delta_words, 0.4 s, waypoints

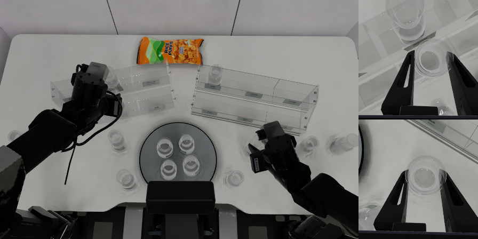R 209 779 222, -23 72 66, 95 1 32, 36. L -188 723 349, 19 70 68, 97 -2 -25, 38. Camera 865, -1 93 36, 100 1 0

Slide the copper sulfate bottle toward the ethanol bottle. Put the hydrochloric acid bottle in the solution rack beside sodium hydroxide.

R down 6 ccw 1 close 16 L right 1 down 4 away 2 tipaway 0 close 18
